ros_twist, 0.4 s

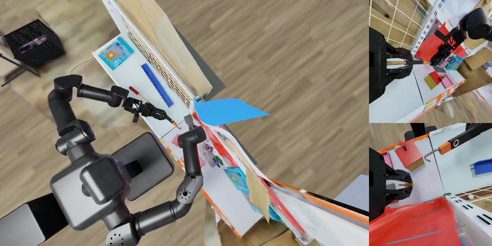R 500 -44 63, 2 6 -100, 99 -17 1, 14. L 404 160 119, 59 -73 -35, -68 -21 -71, 16. Camera 418 -52 1194, 6 10 -99, 84 -55 0

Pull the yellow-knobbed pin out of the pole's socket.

right_twist: {linear: {x: 0.002, y: -0.021, z: -0.038}, angular: {x: -0.09, y: 0.05, z: 0.14}}
right_gripper: {position: 0.000}
left_twist: {linear: {x: 0.000, y: 0.000, z: 0.000}, angular: {x: 0.00, y: 0.00, z: 0.00}}
left_gripper: {position: 0.000}
